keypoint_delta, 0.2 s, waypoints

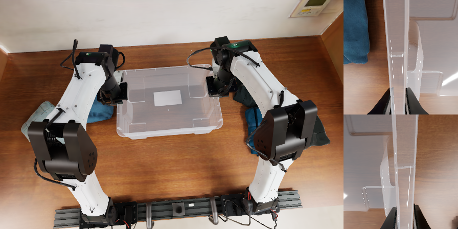R 172 666 334, -2 100 -3, 100 2 7, 13. L -202 667 304, 1 100 -3, 100 0 9, 12. Camera 792, 0 93 36, 100 0 0

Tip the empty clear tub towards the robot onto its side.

R500493496515500508489499507 L501492497485500506509500508
